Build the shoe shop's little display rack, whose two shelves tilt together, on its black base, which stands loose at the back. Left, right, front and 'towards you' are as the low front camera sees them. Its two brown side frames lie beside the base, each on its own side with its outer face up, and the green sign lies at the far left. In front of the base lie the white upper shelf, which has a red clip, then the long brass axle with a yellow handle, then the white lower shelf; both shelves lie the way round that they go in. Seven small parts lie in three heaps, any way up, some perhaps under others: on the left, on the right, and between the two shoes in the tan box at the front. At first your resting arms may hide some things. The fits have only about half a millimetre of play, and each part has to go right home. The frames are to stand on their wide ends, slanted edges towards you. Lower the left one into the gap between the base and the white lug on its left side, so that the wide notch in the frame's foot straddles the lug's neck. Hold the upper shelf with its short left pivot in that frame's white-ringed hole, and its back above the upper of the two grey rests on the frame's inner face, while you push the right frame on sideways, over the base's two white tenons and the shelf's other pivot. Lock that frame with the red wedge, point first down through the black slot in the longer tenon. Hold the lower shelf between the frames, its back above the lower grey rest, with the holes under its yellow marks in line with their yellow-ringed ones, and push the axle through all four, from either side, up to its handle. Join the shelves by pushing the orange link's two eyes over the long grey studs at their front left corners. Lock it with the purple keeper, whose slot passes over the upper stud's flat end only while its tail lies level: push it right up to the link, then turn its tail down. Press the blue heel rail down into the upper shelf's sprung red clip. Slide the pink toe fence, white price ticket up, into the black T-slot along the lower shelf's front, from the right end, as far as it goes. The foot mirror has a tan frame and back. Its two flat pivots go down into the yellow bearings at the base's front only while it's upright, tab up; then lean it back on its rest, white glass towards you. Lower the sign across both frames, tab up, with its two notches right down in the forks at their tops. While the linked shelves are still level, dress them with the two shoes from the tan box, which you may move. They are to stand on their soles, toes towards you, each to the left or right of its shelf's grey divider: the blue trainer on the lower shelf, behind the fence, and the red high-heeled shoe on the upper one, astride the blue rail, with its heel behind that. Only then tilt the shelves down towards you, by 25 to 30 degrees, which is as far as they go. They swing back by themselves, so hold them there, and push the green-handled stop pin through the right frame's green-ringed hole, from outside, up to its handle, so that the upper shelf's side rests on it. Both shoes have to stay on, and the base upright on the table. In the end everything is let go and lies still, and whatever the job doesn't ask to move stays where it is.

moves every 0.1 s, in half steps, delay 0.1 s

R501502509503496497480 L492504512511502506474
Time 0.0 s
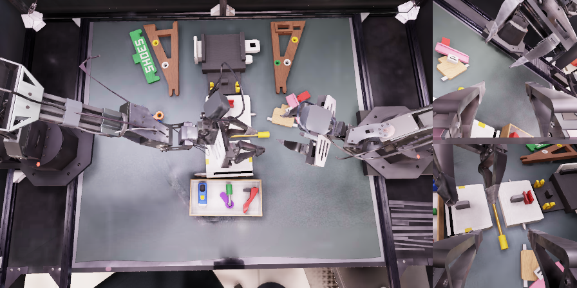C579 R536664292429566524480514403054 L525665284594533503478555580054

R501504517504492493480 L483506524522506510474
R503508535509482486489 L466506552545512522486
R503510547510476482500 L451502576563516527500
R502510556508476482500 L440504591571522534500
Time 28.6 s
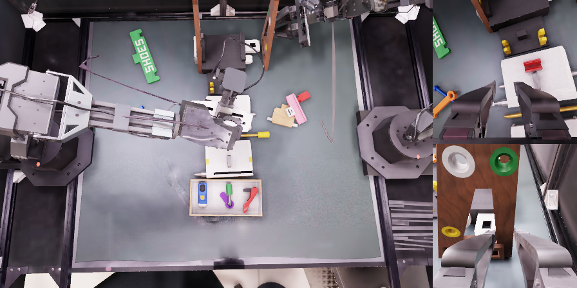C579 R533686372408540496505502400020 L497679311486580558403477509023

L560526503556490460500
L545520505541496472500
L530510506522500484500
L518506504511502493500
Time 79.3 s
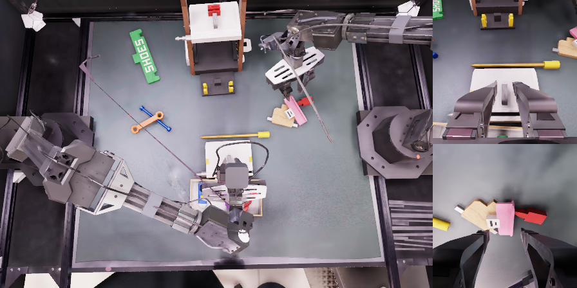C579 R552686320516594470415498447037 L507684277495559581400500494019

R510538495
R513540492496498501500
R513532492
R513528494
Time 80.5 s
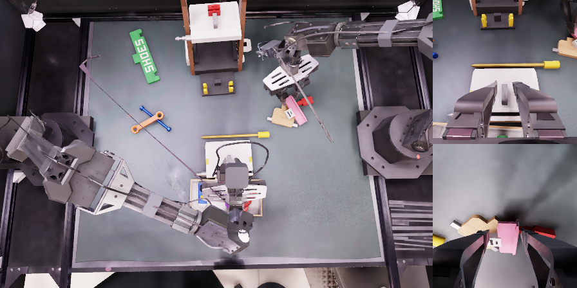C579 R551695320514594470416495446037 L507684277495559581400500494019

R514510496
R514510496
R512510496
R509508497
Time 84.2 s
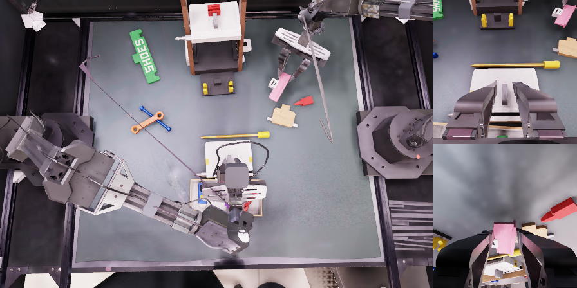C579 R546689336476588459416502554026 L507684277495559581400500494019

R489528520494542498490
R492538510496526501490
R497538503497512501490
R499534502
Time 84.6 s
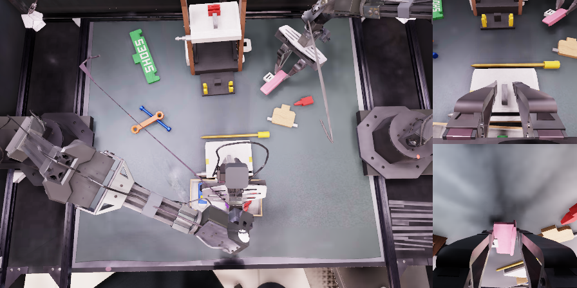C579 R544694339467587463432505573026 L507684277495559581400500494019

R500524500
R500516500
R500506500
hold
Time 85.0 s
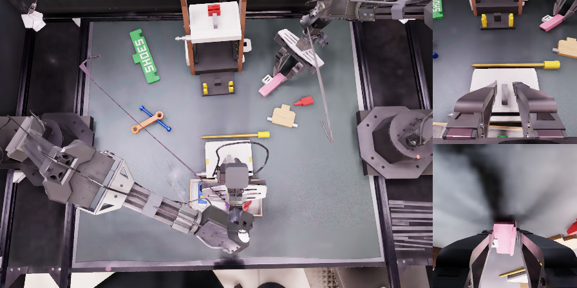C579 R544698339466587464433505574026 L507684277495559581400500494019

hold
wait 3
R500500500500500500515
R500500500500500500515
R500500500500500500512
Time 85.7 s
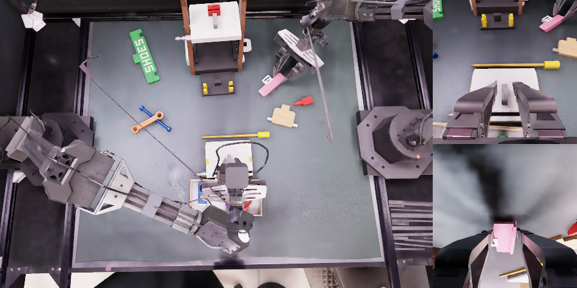C579 R544698339466587463433505574033 L507684277495559581400500494019

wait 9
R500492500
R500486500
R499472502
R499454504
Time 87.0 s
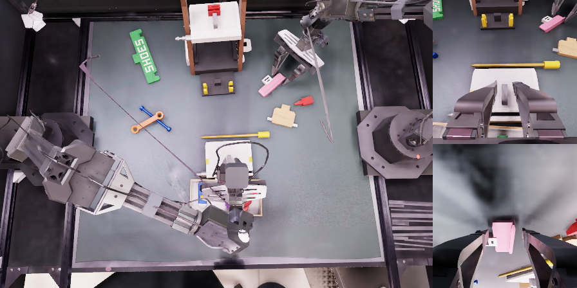C579 R544698339467587463433506574039 L507684277495559581400500494019

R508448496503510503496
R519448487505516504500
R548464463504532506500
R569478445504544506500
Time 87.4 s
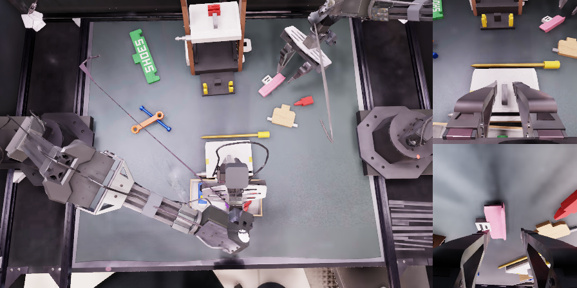C579 R547691336464587466437504578036 L507684277495559581400500494019

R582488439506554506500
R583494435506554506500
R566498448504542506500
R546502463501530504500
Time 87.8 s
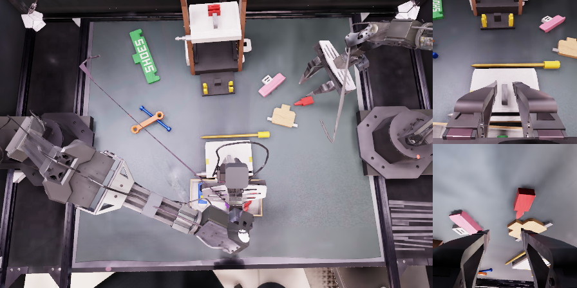C579 R561688326452586481462499592036 L507684277495559581400500494019

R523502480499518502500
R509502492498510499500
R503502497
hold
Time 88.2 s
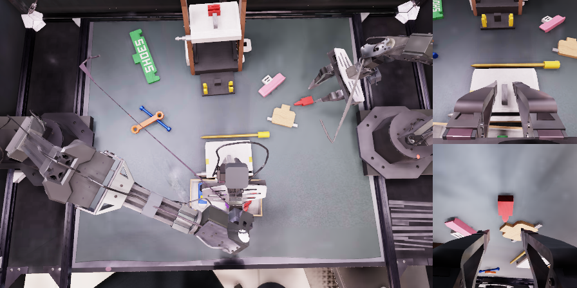C579 R565688323449585487471498596036 L507684277495559581400500494019

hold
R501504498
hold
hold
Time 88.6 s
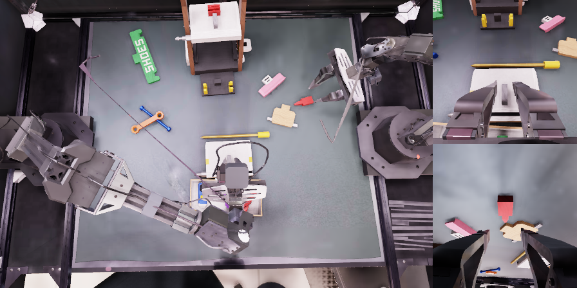C579 R565688323449585487472498596036 L507684277495559581400500494019

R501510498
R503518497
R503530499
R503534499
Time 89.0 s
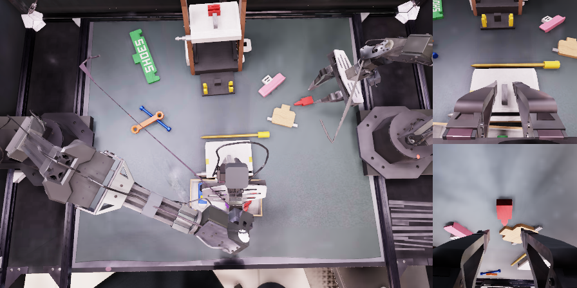C579 R565690323450585487472499596036 L507684277495559581400500494019

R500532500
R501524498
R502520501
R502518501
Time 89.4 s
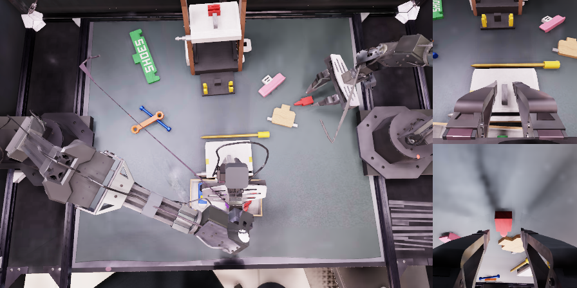C579 R565695322450585486472499596036 L507684277495559581400500494019

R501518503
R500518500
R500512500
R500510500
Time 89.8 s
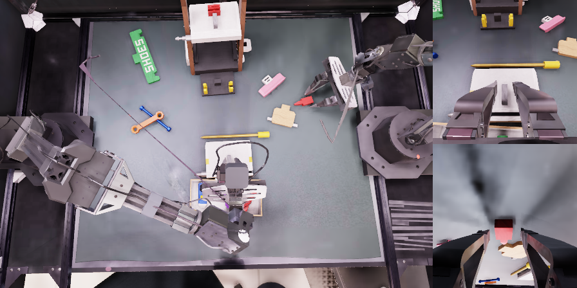C579 R565698323449585486472499596036 L507684277495559581400500494019

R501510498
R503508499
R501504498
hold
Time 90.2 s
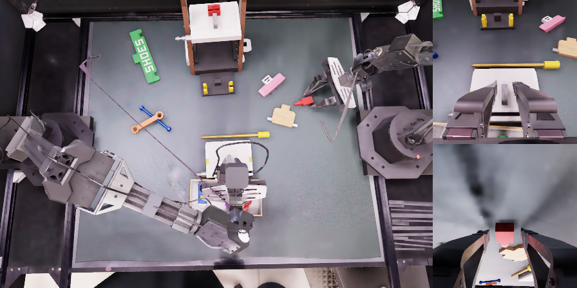C579 R565699323449585487472499596036 L507684277495559581400500494019

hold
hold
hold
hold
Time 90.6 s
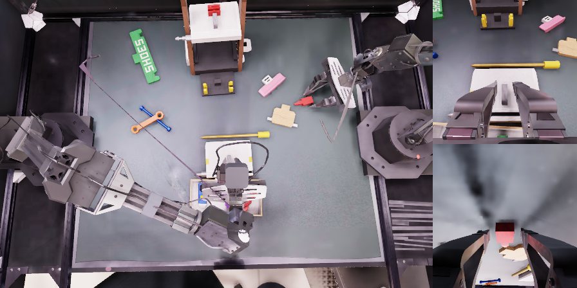C579 R565699323449585487473498596036 L507684277495559581400500494019

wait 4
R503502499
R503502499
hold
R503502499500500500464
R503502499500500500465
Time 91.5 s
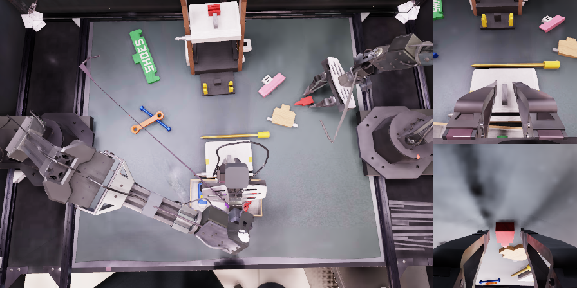C579 R565699323449585487472499596029 L507684277495559581400500494019

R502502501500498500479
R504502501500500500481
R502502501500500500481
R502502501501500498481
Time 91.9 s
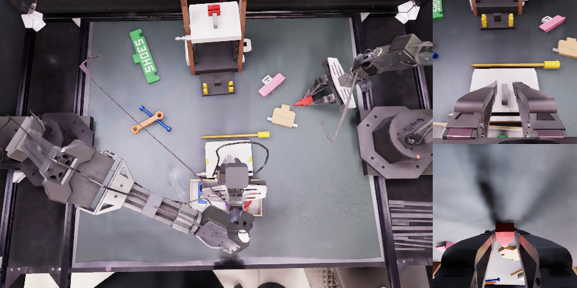C579 R565699322449585486472498596020 L507684277495559581400500494019

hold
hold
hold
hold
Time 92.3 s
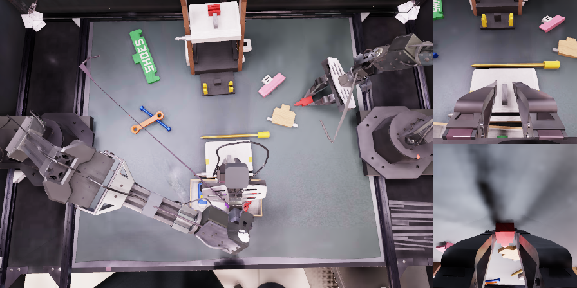C579 R565699323449585486472499596020 L507684277495559581400500494019

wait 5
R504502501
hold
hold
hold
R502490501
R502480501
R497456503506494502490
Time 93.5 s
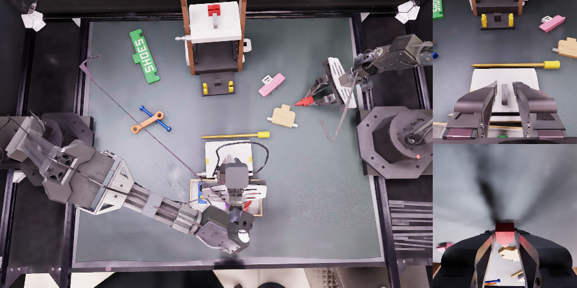C579 R565699323450585487472499596020 L507684277495559581400500494019

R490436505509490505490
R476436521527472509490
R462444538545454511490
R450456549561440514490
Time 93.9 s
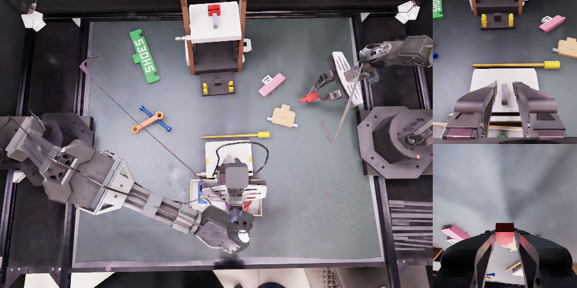C579 R565692324450586489463490592020 L507684277495559581400500494019

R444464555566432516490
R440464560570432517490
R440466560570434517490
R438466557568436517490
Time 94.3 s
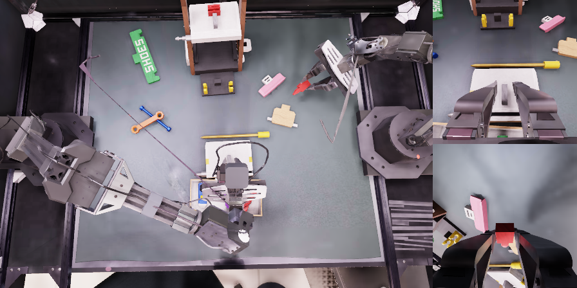C579 R558687331446584501431455557020 L507684277495559581400500494019

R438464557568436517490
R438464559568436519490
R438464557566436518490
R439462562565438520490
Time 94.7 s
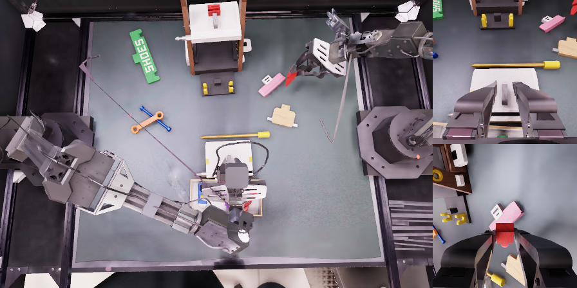C579 R550685339437577509423436498020 L507684277495559581400500494019

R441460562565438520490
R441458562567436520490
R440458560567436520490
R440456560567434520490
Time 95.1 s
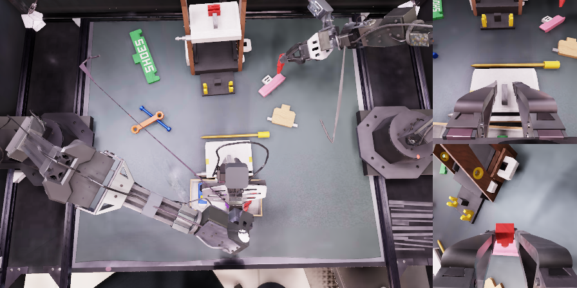C579 R542682348427567509441444442020 L507684277495559581400500494019

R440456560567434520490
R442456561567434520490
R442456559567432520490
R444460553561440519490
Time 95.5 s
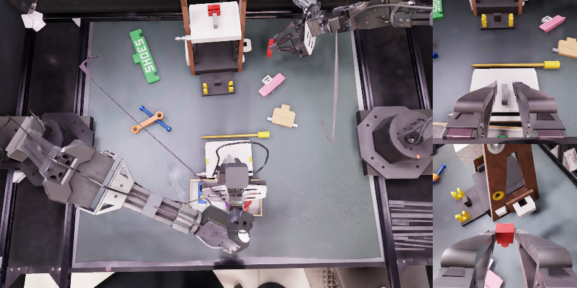C579 R534679357419558501479472406020 L507684277495559581400500494019

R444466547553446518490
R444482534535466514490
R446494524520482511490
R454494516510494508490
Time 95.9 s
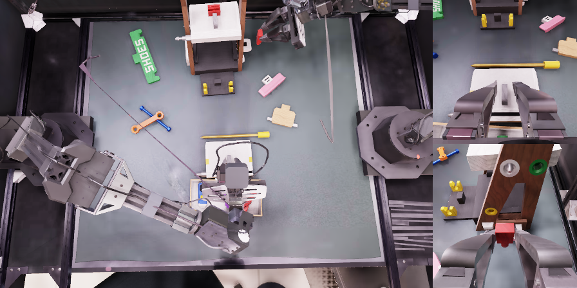C579 R527680364417555492508498400020 L507684277495559581400500494019

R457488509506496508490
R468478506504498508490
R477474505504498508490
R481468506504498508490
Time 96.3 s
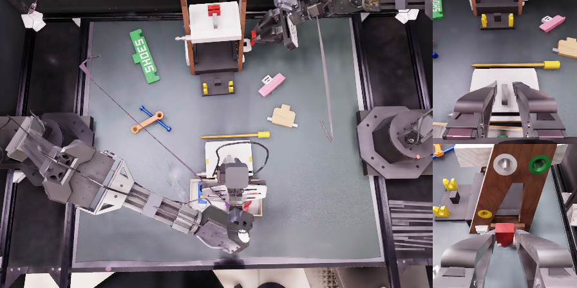C579 R524683365417555491510499400020 L507684277495559581400500494019

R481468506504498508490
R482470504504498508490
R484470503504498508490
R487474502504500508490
